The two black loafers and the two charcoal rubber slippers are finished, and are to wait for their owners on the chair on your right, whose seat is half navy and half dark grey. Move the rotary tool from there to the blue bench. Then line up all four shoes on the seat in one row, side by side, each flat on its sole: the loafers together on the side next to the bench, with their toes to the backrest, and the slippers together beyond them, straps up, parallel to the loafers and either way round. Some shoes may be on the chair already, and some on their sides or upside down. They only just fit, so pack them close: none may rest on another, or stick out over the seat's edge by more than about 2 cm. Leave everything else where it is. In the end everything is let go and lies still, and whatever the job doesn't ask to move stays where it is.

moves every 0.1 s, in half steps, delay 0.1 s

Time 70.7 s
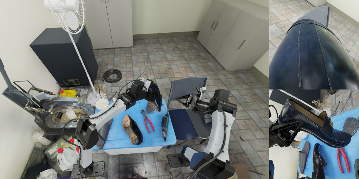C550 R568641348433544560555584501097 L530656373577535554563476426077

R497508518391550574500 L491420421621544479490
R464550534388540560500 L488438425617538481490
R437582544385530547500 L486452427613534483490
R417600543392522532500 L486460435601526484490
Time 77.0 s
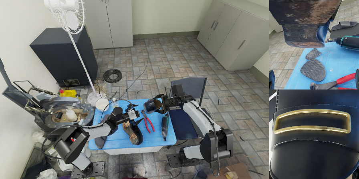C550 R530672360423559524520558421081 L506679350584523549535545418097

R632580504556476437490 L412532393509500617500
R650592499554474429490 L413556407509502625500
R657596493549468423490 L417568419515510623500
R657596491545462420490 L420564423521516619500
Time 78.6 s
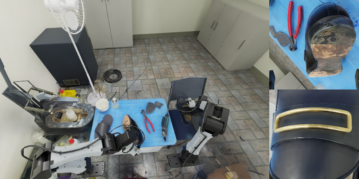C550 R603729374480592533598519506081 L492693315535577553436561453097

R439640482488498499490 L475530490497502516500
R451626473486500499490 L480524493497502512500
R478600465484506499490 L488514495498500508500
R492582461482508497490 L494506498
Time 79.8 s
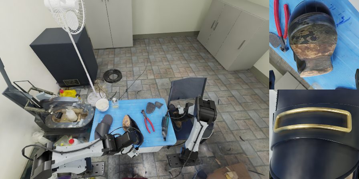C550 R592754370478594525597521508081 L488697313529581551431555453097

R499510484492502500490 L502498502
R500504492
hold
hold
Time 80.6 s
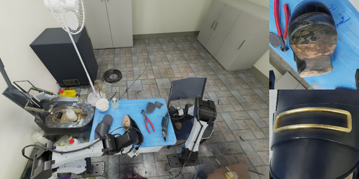C550 R592755368478595522598521506081 L488697313529581551431555453097

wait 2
R501508510504500500490
R501518516508500498490
R499532512506500498490
R498540508504500500490
R498538504
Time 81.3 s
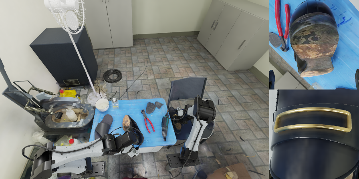C550 R592758368478595522598521506081 L489696313530580552432556453097

R498532502502500500490
R502516506
R501506510
R501504512
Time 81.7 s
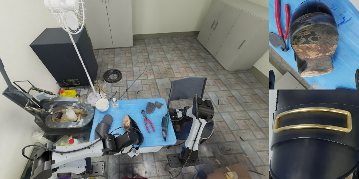C550 R591763367478595520597522506081 L489696313530580552432556453097

R503504512
R503504512
R501504512
R501504512
R501504510
R501504510
R501502510
R501502510
R501504510
R501502510
R501502510 L520494507505502490500
R501502512 L537488516509502481500
R503502512 L549500525514502475500
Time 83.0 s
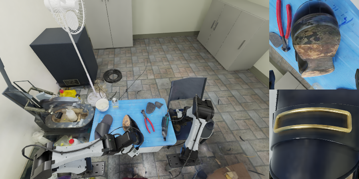C550 R591763367478595520597522506081 L490696314532579552433558453097

R503502510 L552518529516504473500
R501502510 L537558526511502487500
R501502510 L525582523506500496500
R503502510 L523576519502500502500
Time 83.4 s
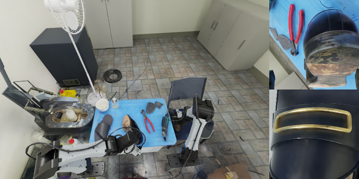C550 R591763367478595520597522506081 L496703317539573556438566456097

R503502510 L523564515500500504500
R501502510 L521542511502500502500
R501502510 L518532507502502502500
R501502510 L512518507
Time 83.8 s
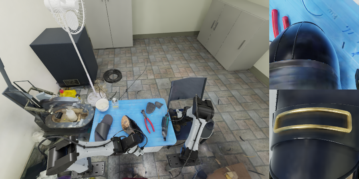C550 R591763367478595520597522506081 L499712318536575555436563455097

R503502510 L506510504
R503502512 L502506502
R501502510 L502506502
R501502510 L500506500
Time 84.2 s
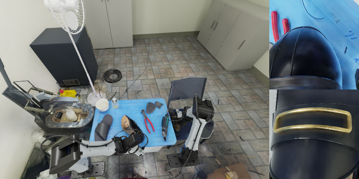C550 R591763367478595520597522506081 L500713319537575555437564456097

R501502510 L500506500
R501502512 L498506500
R501502510 L498504500
R503502510
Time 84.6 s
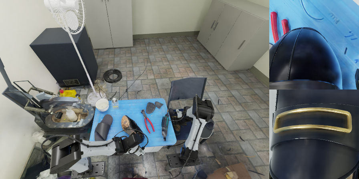C550 R591763367478595520597522506081 L500713319537575555436563456097

R503502510
R501502510
R501502510
R501502512
R503502510 L498502500500498502460
R503502510 L498502500500498502460
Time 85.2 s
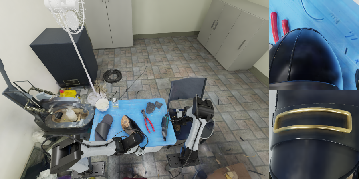C550 R591763367478595520597522506081 L501712319539573556437565457079

R501502512 L490508497498498506460
R501502510 L486510499498498508460
R503502510 L486510499498498506460
R503502510 L488510497498498506490
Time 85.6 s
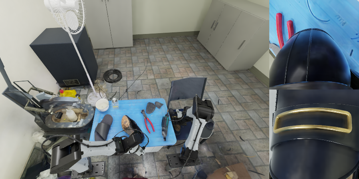C550 R591763367478595520597522506081 L501712319539573556437565457079

R501502512 L488508497498498506490
R501502510 L490508497498498506490
R501502510 L490508497
R501502510 L490508497
R503502512 L492508498
R503502512 L492506498
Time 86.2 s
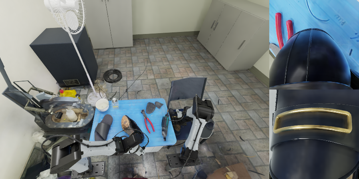C550 R591763367478595520597522506081 L501712319538574555437565457079

R503502510 L492506498
R501502510 L492506500
R501502512 L494506500
R501502510 L494506498
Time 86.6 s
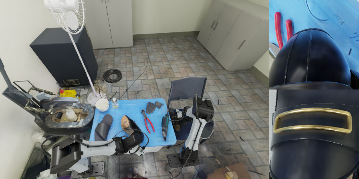C550 R591763367478595520597522506081 L501712319538574556437564457079

R503502510 L494506498
R503502510 L494506498
R501500512 L494506498
R501500512 L494506498
R501500510 L494506498
R501500510 L494506498
R502498506 L494506500
L496506500
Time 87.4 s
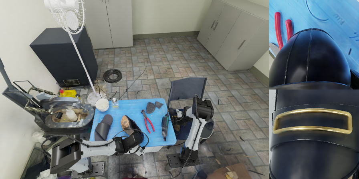C550 R592764368478595523598521506081 L501712319538574556437564457079

R500496500 L494506500
L496506498
L496506498
L496506500
L496506498
L496506500
L496506498
L496504498
L496504498
R500496500500500500519 L484506495498500508490
R500496500500500500519 L475508490495500514490
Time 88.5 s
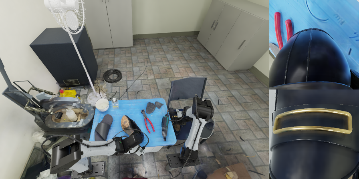C550 R592764368478595522598521506081 L501712319538574556437564457079

R500496498500500500517 L471492488493500516490
R500498494 L469474488493500518490
R497496480492500502500 L499440484486500495490
R494492468486498503500 L537404482482500469490
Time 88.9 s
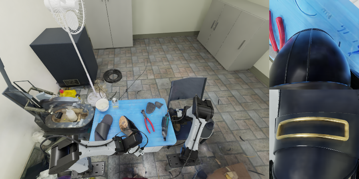C550 R592763370478594524597521507097 L495713317529580552431555454079

R496476464484498503500 L576354494476498432490
R500462464484498503500 L610308508474494400490
R504442462484498505500 L633264524475494374490
R504428458482498505500 L649234529476496356490
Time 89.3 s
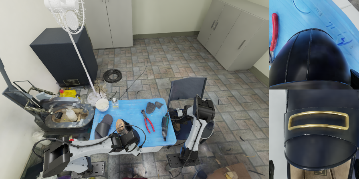C550 R591757368476595520597523506097 L494705316535584541444554437079

R505406456480500507500 L657210525483508345490
R503388456480500507500 L663186522490520335490
R496368466483506509500 L657170517500534332490
R492358471485512511500 L646154513512542328490
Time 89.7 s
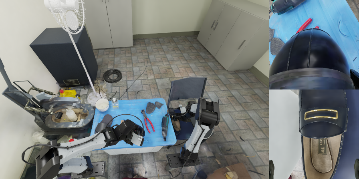C550 R593738367476595519597524505097 L504691321564569533479558421079

R472358468487528519500 L624188509525546339490
R456362461486542527500 L599228514539546350490
R433376442482554539500 L578330529533536382490
R420384433477562549500 L564420542523528407490
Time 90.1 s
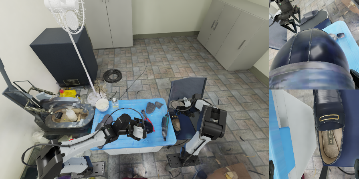C550 R589713366471592526594532490097 L515680322586545523494554416079

R402396422473566556500 L552416535529524418490
R391406411466566560500 L540410530532520428490
R383418403458564564500 L527404524534514440490
R384424399454562567500 L513398523533504454490
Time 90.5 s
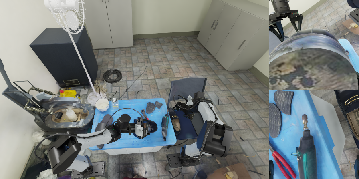C550 R575693356458584533576553463097 L521682323595527513497553415079

R387426403448556567500 L507396524532498462490
R391426405444552567500 L507398524532498466490
R395424412442542563500 L509398523532498466490
R399422418442534559500 L509398523532498466490
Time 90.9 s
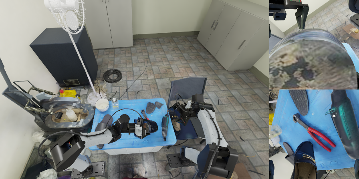C550 R558679343440574531546563438097 L521682324596525513498552415079

R410424429449522551500 L509400519532498468490
R419426441455514543500 L511400515532498468490
R438442456466504530500 L514400509532500468490
R450456467475498521500 L516400501530504468490
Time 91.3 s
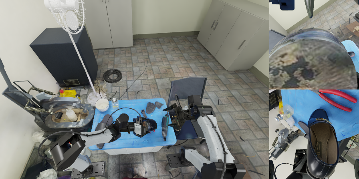C550 R544667334426564522529559425097 L520682327595525517502553415079

R471476480483498511500 L516400497530506468490
R486490491488500505500 L516404497530506470490
R498498498492502502500 L514408499528506472490
R500500500494502500500 L512416499526506473490
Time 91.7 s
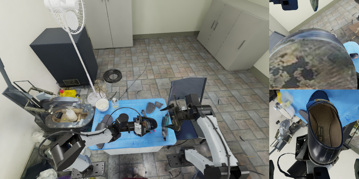C550 R541664331423561518527557422097 L521680327596522518503555417079

L508428498521504477490
L504444496517504481490
L502460496513502487490
L502474498509502490490
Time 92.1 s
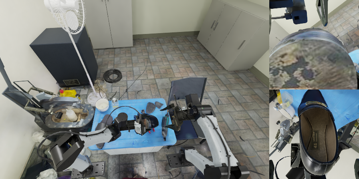C550 R541664331423561518526556421097 L522673327598513517506561421079

R500504502 L500488500504500496490
hold
hold
hold
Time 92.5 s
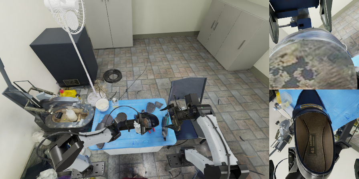C550 R541664331423561517526555421097 L522670327598509517508563423079

hold
R493498512498496502500 L493494510496496498490
R485496523494492506500 L487486519492494494490
R467490544487486513500 L472468536487492485490
R454484559483482521500 L459454552481490479490
R444476569481480525500 L448444563479488475490
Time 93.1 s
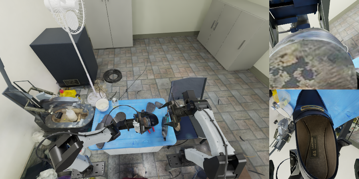C550 R538664336421561510528550418097 L520668329598506519511561422079

R442472571480480527500 L448438563480490473490
R451474555484484525500 L459446548481494477490
R462478538487488521500 L470454534483498481490
R479484513491492516500 L483474517487500487490
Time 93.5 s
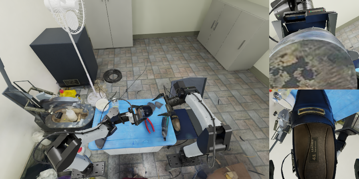C550 R530662349415553497531545416097 L513660340597496526524553419079

R488486499495494512500 L492488506490502493490
R494490492498496508500 L496498504492500496490
R496494492498496506500 L496500504492500498490
R496496494498498506500 L496502506494498498490
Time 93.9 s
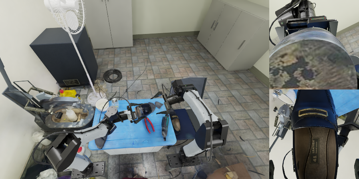C550 R528660350413549494531543415097 L512657340597493525525550417079

R496496496 L496504506494498500490
R498498498 L496504506
L496504506
L498504506
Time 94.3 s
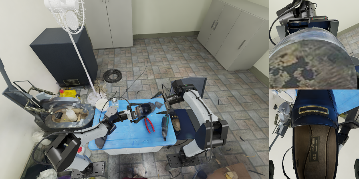C550 R528659350412547493530544416097 L512657341597493525525549417079

L500504504
R500504500 L500504502
R502504500 L500504500
L500504500
R502504500 L500504500
L500504500
L500504500
L500504500
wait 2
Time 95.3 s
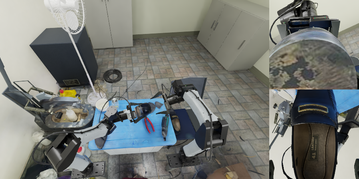C550 R527659350412547493530544415098 L511657341596493525526548416079

hold
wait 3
R491504512504502498500
R485506523506506496500
R466514528510508497500
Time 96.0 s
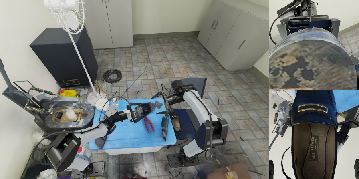C550 R527660350412547493530544415098 L511657341596493525525548416079

R450518531512508497500
R435522512508506494500
R428514498508506494500
R435502486508504496500
